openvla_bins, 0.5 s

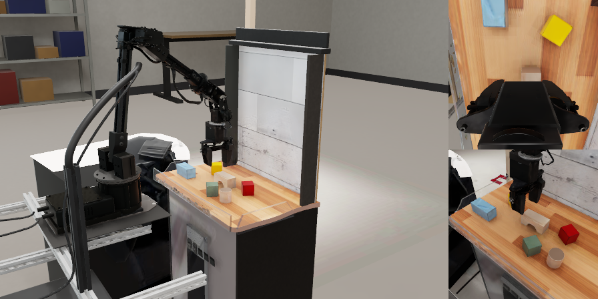R -19 26 1181, -2 96 28, 82 -15 55, 49. Camera 445, 0 -95 -30

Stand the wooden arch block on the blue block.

138 141 123 128 127 128 223
